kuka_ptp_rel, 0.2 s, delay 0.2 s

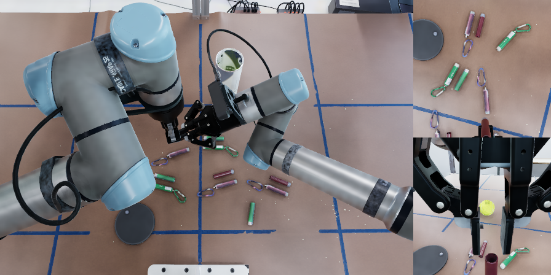R joints 36 -41 53 16 135 9, 431 43 160, -22 88 -42, 97 25 0, 12. L joints -35 -140 -103 -68 -114 -169, 427 54 220, -1 0 -100, 97 24 -1, 22. Camera 186 -20 795, 35 -1 -94, -2 -100 1

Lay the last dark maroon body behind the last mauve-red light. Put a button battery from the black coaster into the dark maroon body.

R: GRIP(0.0)
L: PTP_REL {A1 0.01, A2 0.05, A3 0.00, A4 -0.05, A5 0.01, A6 -0.01}
L: GRIP(22.7)
